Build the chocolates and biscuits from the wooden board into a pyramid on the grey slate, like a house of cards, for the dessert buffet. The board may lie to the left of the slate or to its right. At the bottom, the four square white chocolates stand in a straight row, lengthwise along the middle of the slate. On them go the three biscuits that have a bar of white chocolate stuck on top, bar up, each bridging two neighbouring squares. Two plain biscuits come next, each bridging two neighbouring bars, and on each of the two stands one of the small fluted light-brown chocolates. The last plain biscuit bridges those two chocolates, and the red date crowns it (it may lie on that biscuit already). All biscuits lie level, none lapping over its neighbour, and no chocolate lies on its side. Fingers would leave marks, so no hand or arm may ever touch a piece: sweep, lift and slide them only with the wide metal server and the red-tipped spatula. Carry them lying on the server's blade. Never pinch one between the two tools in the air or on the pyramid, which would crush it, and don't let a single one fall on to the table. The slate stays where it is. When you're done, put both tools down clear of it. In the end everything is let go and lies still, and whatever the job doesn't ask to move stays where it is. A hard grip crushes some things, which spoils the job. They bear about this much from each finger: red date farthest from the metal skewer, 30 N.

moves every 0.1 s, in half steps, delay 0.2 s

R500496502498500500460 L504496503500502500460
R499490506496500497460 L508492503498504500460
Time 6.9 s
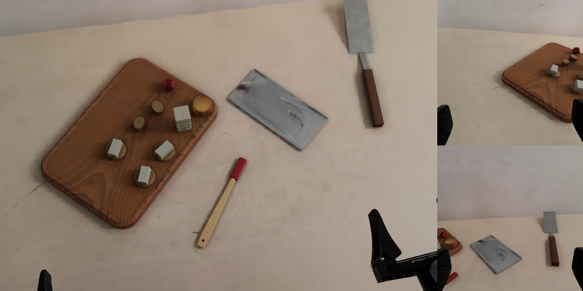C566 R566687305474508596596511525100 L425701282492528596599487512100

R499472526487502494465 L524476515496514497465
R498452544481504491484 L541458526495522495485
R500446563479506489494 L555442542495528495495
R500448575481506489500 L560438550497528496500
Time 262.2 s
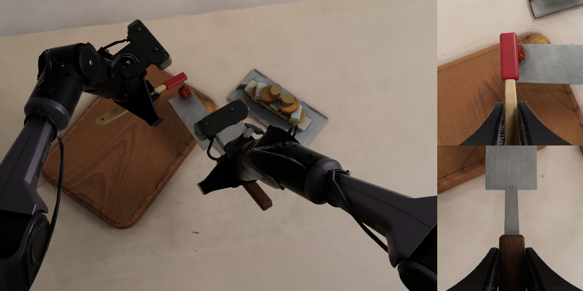C566 R509722335479593530582500557020 L474715363537587533562503422010

R567504513502468500490 L563502464502474498490
R561506512502472500490 L559502466502476498490
R561508512502472500490 L561516466502478500490
R561510512500472500490 L561526468502478500490
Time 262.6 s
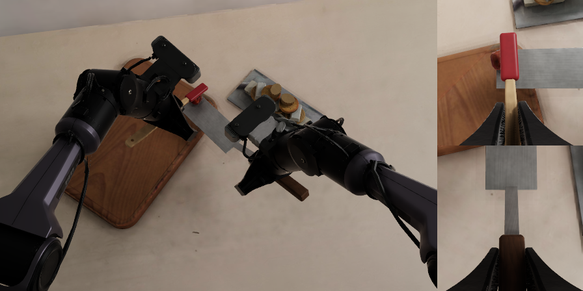C566 R520722337474593526571500571020 L484715357532587537572503431010

R559510512500474498490 L557532467502478498490
R540510503498482498490 L539524479502486498490
R527512497498490500490 L526526489502490498490
R519512496496494499490 L517532496502494498490
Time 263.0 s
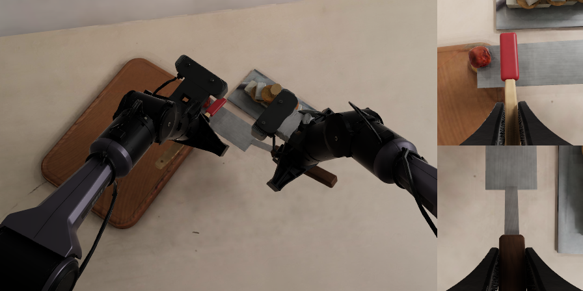C566 R529722340471593523560499580020 L493719351527587540580503440010

R517514496 L515538496
R515514496496496499490 L515542494
R512514498 L513540494500498502490
R512520498 L508536497
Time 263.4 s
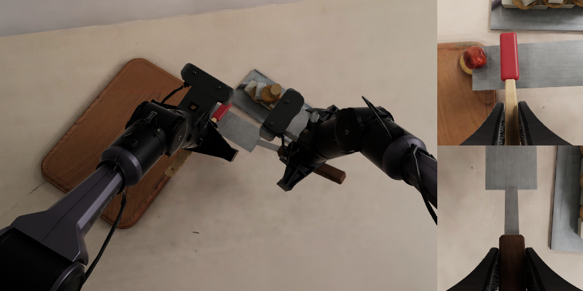C566 R530722340469593522557499582020 L494722350527587542582503443010

R512524498 L502534500
R514530498 L500532502
R512528498 L500528502
R512528498 L497528504
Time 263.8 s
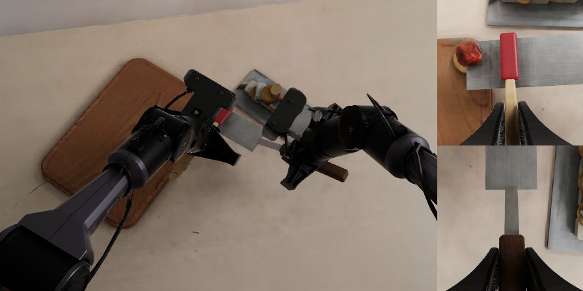C566 R531723340469592522555499583020 L495725350526587543582503443010

R512526502 L496528503
R510524501 L496526503
R508520499 L498522502
R508518499 L498518500
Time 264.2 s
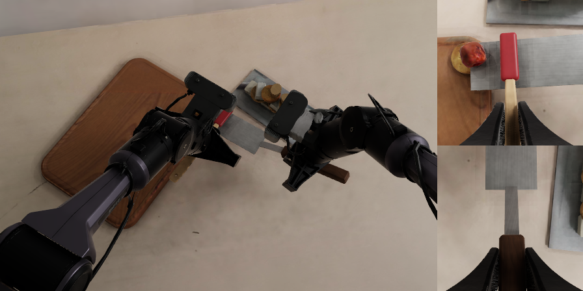C566 R532725340469593521555500583020 L495727350526587543582504443010

R508516499 L498518500
R508516499 L498518500
R508516499 L498516502
R506514499 L498514502
R502508498 L498508500
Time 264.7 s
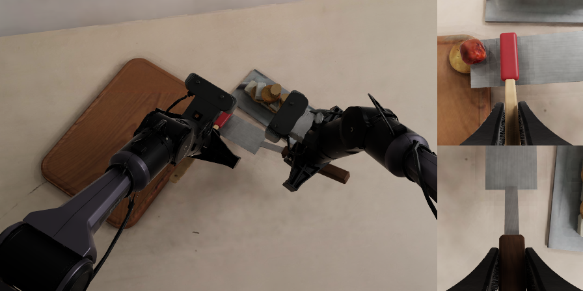C566 R532726340469593521556500583020 L495728350526587543582504443010

R502504498 L500504500
hold
hold
hold
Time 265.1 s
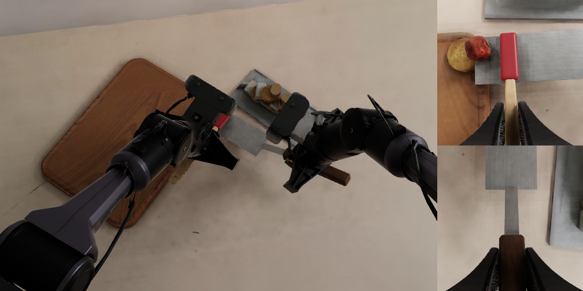C566 R533727340469593520557501582020 L495729350526587542582504443010

hold
R500500500 L498504502
R500502500 L498506502
R502504500 L496514501
R502508500 L496518501
R502508500 L496518501
R500508500 L498516502
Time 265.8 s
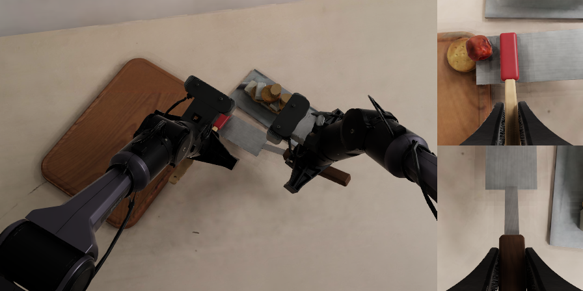C566 R533727340469593520557501582020 L494730350526587543582504443010

R500504500 L500508500
L500504500
hold
hold
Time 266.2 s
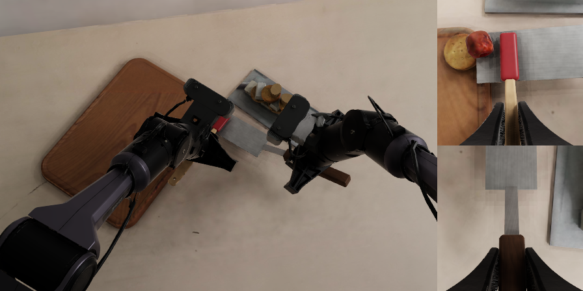C566 R533728340469593520557501582020 L494732351526587543582504443010

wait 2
L498500500
L496500499
L494500503500498500490
L489500505
L487498506500496500490
L487498506
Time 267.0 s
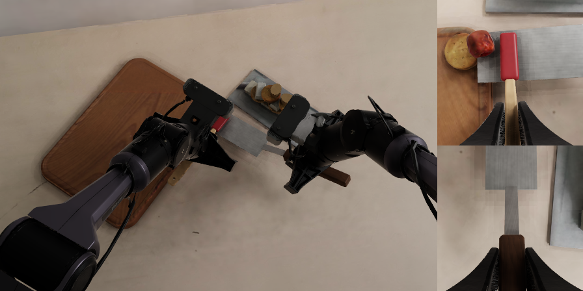C566 R533728340469593520557501582020 L493733351526587543582504443010

L487498506500496500490
L487498506
L487498506500496500490
L487498506
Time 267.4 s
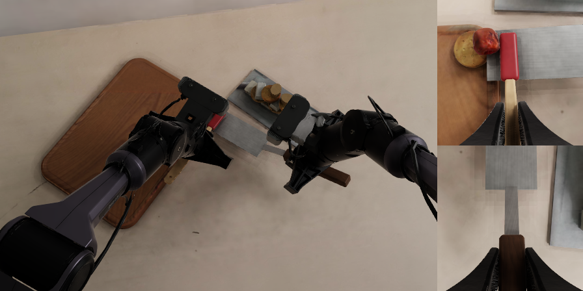C566 R533728340469593520557501582020 L491733352525587543583504444010

L489498505
L489498505500496500490
L494498503
L496498501
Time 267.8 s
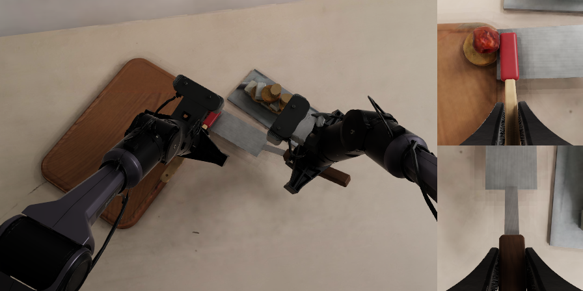C566 R533728340469593520557501582020 L489733353524587543584504446010

L498496502
L498498502
R499490504502500500490 L502496498500500500490
R497482506 L507494493
R497478504 L511486491500502500490
R497476504 L511480491
R497476506 L511476491502504500490
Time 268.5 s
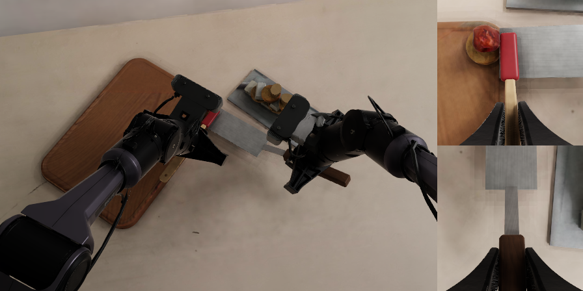C566 R533728340469593520557501582020 L489733353524587543584503447010

R497476506 L511476491
R499476504 L511472493
R502476502506500501490 L507472493
R502474500 L507470493
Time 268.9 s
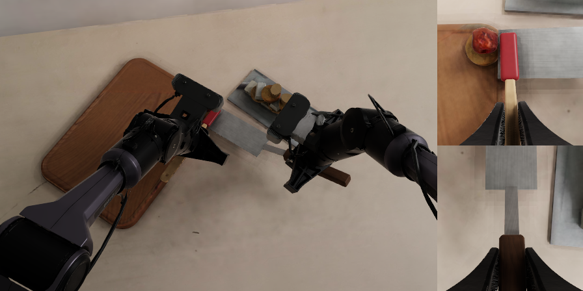C566 R533727340469593520557502582020 L490731353525587544584503446010

R504478499 L507472495
R504484499 L508476497
R502486498 L508480499
R502488500 L508480499
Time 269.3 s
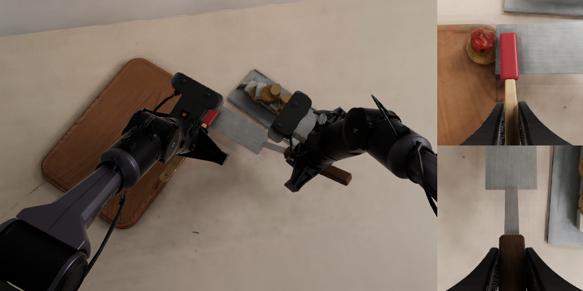C566 R533725340469593521557501582020 L490729352524587543584503446010

R502488500 L508480499
R500488500 L508482499
R500490500 L508484499
R500494498 L506490501
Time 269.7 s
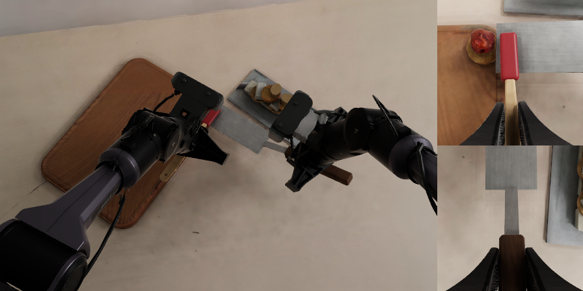C566 R534725340469593522557500582020 L490728352524587543584503446010

L502496500
hold
hold
hold
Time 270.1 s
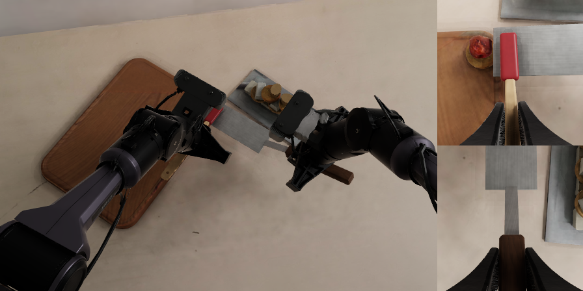C566 R534724340469593522557500582020 L491727352525587544583504445010

R500502502 L494488503
R502504502 L489474507
R504506503 L471456518
R508508503 L456444530
R509508505 L454452530
R511512506 L443478535
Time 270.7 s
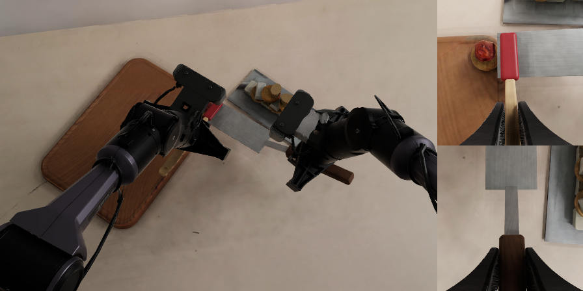C566 R534724340469593522557499582020 L488721354525587544583505444010

R511514506500498502490 L439500536498496500490
R508514503 L450510530
R506514503 L465532522
R502514502 L478548513
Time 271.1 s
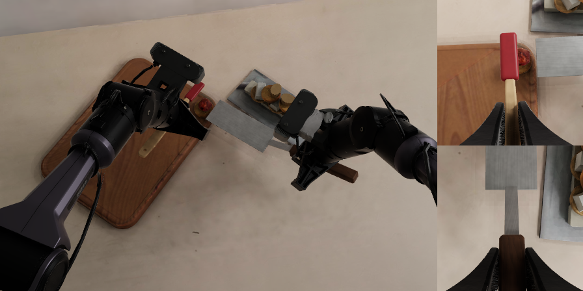C566 R536725341469592522556499583020 L480717360524586545584505446010

R501514504 L487554510
R501514504 L489550509
R501512504 L489546507
R501510504 L489536505
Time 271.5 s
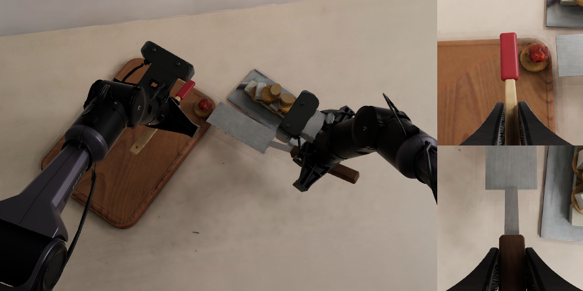C566 R536725341468592522555500583020 L478722361524586544583505445010

R501514504 L494532503
R501520504 L496530499
R502522502 L498534498
R500516502 L500530498
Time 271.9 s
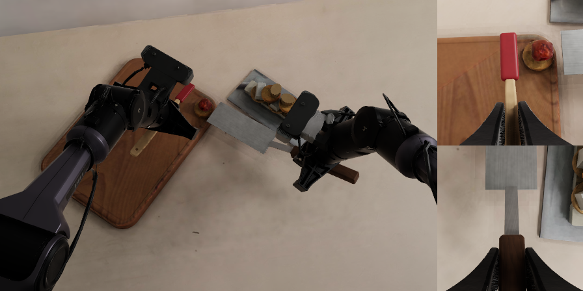C566 R536727341468592522556500583020 L477724362524586544583505445010

R500514502 L500530498
R500516502 L500530498
R500514502 L500526498
R500510502 L500524498
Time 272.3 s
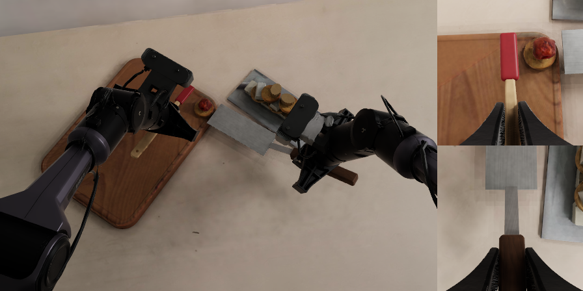C566 R536729341468592522556500583020 L477726362524586545584505445010

R500506502 L500522498
R500506502 L500520498
R500506502 L501520496
R500504502 L500518498
L500516498
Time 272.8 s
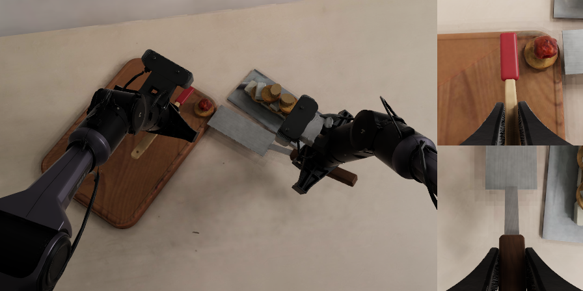C566 R536729341468592522556500583020 L477727362524586545584505445010

L500510498
L500504498
hold
hold
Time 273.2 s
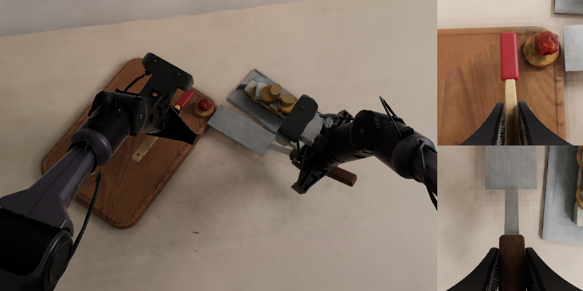C566 R536730341468592522556500583020 L477729361524587544584504446010

hold
R502502500 L500502500
R502504500 L500506500
R500506500 L500514500
R500508500 L500522500
R500508498 L500526500
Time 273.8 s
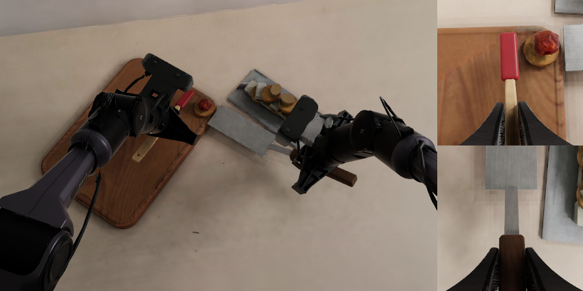C566 R536730341468592522556500583020 L477730361524587544584504446010

R500508498 L500526500
R500506500 L500520500
R500504500 L500516500
L502510500
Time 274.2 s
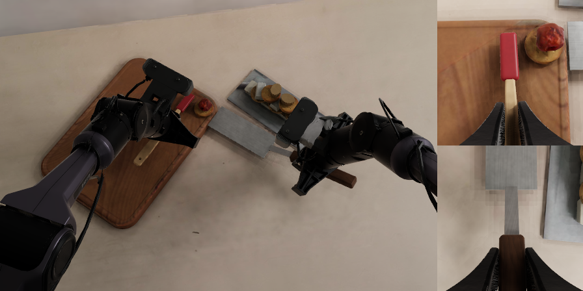C566 R537732341468592522556500583020 L477734361524587544585503447010

L502504500
hold
hold
hold
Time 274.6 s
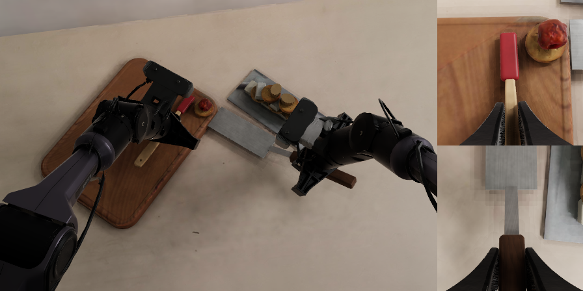C566 R536732341468592522556500583020 L477735361524587544585504447010

hold
L502494500502502500490
L504486501
L508488499502504498490
L511488495
L513488492
L515488490502504500490
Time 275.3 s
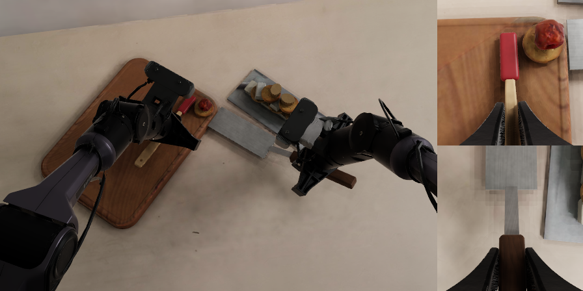C566 R537732341468592522556500583020 L478735361525587544584503446010

L517488490
L520488489502506500490
L515488490
L513488492
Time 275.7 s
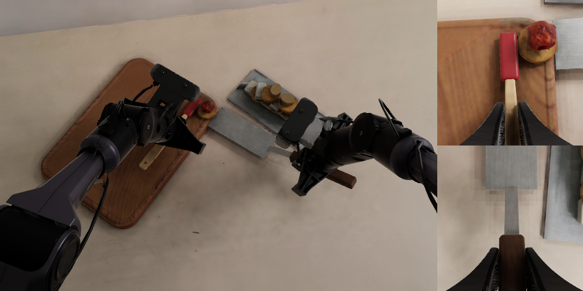C566 R537732341468592522556500583020 L481735359526587543582503444010

L513488492502504498490
L513488492
L513488492
L515488492502504500490
